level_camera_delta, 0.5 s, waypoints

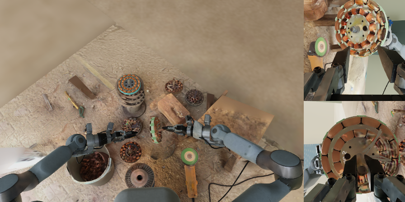R 50 1210 447, -94 28 20, 29 96 2, 13. L -105 1188 409, 94 24 24, 25 -97 0, 40. Camera 1558, -1 89 45, 100 1 0

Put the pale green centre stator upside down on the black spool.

R475457465496497533487 L508475498500500472501
